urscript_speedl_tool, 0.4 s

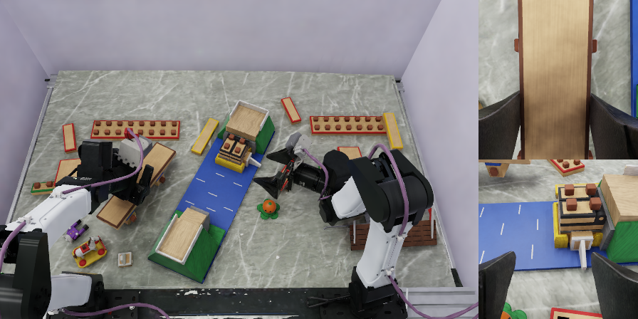R 91 885 521, -89 9 45, 46 1 89, 78. L -234 909 480, 35 73 59, 87 -3 -49, 64. Camera 974, 3 85 52, 100 -3 0

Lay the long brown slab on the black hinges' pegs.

speedl(in_tool([0.000, 0.000, 0.000, 0.00, 0.00, 0.00]), a=5) # right
rq_move(26) # right
speedl(in_tool([0.000, 0.000, 0.001, 0.00, 0.00, 0.00]), a=5) # left
rq_move(187) # left
